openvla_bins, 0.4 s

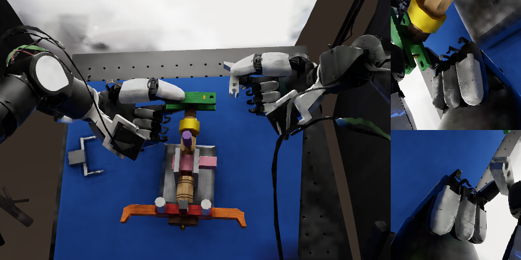R 72 -98 711, -74 -60 32, -5 -42 -91, 11, tips 47 92 64, 49 54 69, 27 75 4, 40 74 -11, 54 71 -26. L -28 -48 683, 78 -57 25, 4 45 89, 25, tips 30 -100 71, 28 -51 74, 13 -73 13, 26 -76 -3, 41 -77 -15. Camera 684, 0 -46 -89

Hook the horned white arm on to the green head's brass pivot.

128 128 128 128 128 128 0 128 128 128 128 128 128 128 128 128 128 128 128 128 128 128 127 132 134 128 128 128 0 128 128 128 128 128 128 128 128 128 128 128 128 128 128 128
